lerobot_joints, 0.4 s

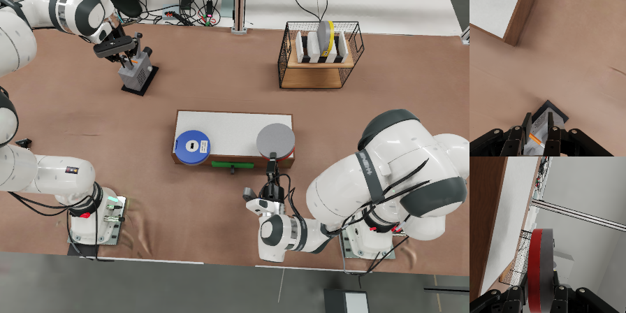R joints 89 19 17 -142 -74 79 56, 156 -146 195, 100 -3 0, 1 29 96, 33. L joints -1 -14 -12 -130 -3 117 142, 467 415 296, -1 0 -100, -44 90 0, 26. Camera -248 -16 1116, 40 1 -92, 5 -100 1
{"right_j1.pos": 88.7, "right_j2.pos": 18.7, "right_j3.pos": 17.4, "right_j4.pos": -142.1, "right_j5.pos": -74.2, "right_j6.pos": 79.0, "right_j7.pos": 56.0, "right_grip.pos": 37, "left_j1.pos": -1.1, "left_j2.pos": -14.3, "left_j3.pos": -12.5, "left_j4.pos": -129.9, "left_j5.pos": -2.7, "left_j6.pos": 116.8, "left_j7.pos": 142.3, "left_grip.pos": 29}

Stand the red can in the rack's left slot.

{"right_j1.pos": 89.4, "right_j2.pos": 15.1, "right_j3.pos": 17.3, "right_j4.pos": -143.8, "right_j5.pos": -72.2, "right_j6.pos": 78.9, "right_j7.pos": 55.2, "right_grip.pos": 0, "left_j1.pos": -1.1, "left_j2.pos": -14.3, "left_j3.pos": -12.5, "left_j4.pos": -129.9, "left_j5.pos": -2.7, "left_j6.pos": 116.8, "left_j7.pos": 142.3, "left_grip.pos": 29}
